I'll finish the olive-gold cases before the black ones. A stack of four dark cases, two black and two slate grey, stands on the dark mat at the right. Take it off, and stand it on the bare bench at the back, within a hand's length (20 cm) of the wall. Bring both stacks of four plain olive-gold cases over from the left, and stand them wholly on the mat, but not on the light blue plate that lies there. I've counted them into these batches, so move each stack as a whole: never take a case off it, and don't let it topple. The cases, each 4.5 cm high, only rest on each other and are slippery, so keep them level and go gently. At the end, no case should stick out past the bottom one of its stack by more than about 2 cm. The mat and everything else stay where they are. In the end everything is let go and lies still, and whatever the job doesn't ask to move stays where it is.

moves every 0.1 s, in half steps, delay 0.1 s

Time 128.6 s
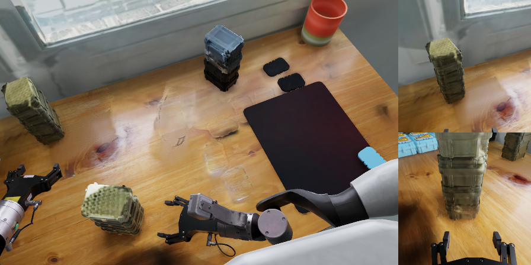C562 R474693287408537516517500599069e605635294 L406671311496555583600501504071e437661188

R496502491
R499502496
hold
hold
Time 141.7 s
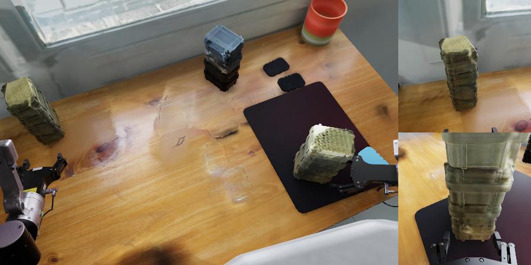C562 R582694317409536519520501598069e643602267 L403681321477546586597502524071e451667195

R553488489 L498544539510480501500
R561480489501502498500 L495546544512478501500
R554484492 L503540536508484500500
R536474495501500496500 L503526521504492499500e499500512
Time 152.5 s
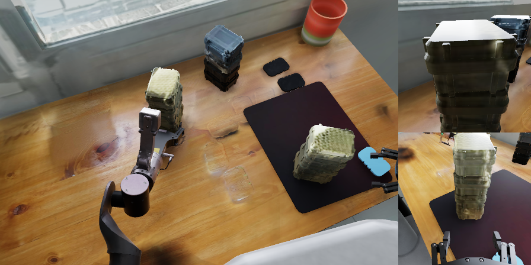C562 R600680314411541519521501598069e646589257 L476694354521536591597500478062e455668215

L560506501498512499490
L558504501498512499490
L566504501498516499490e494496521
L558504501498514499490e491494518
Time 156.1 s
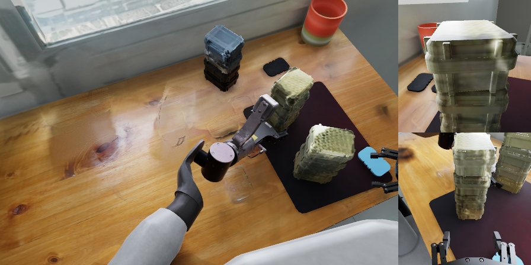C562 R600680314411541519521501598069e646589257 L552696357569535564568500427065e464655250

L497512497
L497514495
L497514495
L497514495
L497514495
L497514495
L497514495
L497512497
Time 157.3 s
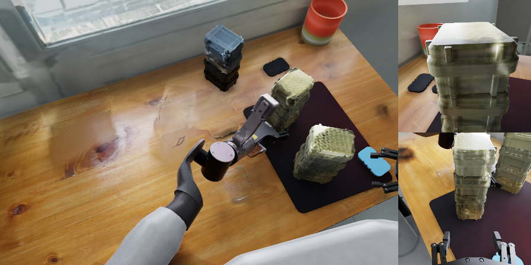C562 R600680314411541519521501598069e646589257 L551696357568536564568500427070e464654250

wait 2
L492500490
L482498483
L476496475
L472494472
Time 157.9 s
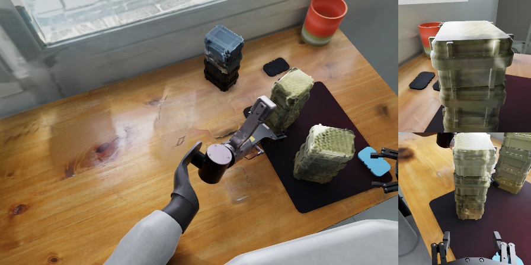C562 R600680314411541519521501598069e646589257 L549696355568536564568500427070e460656248

L460492463
L450490456e434508462
L466494470e452502477
L471488470
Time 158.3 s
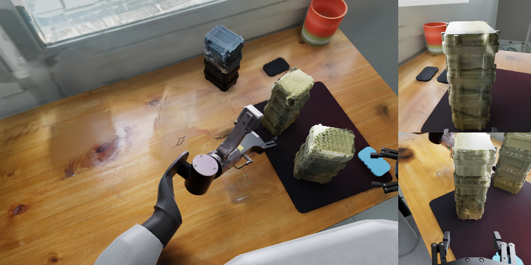C562 R600680314411541519521501598069e646589257 L541695348568536564569500427070e451658242

L463476459
L460480464
L468456471
L472428472
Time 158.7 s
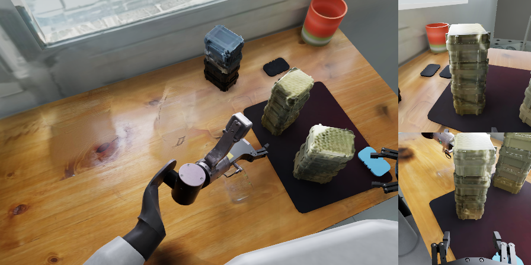C562 R600680314411541519521501598069e646589257 L534691341568537563568500427070e442658236

L478432482
L486452490
L493476494
L496488499
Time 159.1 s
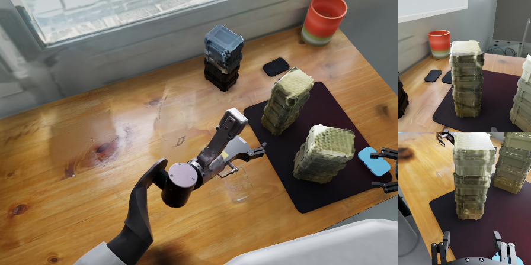C562 R600680314411541519521501598069e646589257 L531680337568537563568500427070e437656233

L499496502
hold
hold
hold
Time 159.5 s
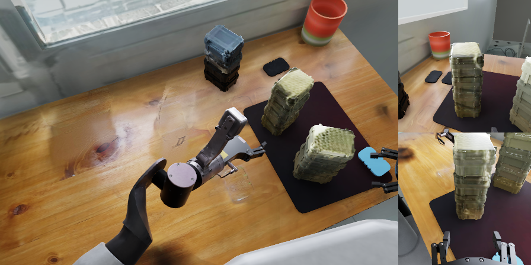C562 R600680314411541519521501598069e646589257 L530680337568537563568500427070e436656233

hold
hold
hold
hold
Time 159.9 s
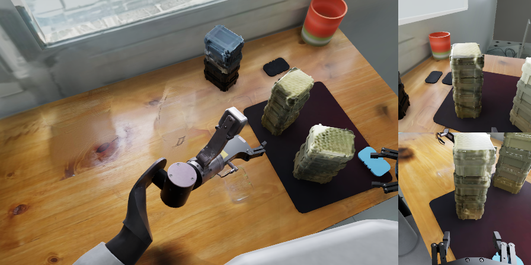C562 R600680314411541519521501598069e646589257 L531679338568536564568500427070e436656233

hold
hold
hold
hold
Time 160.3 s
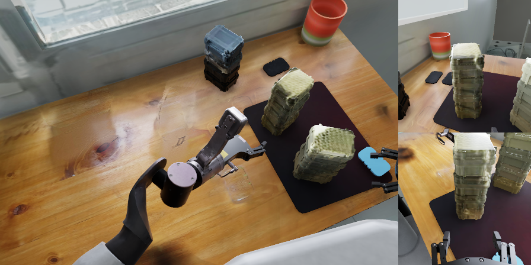C562 R600680314411541519521501598069e646589257 L531679338568536564568500427070e436656233

done
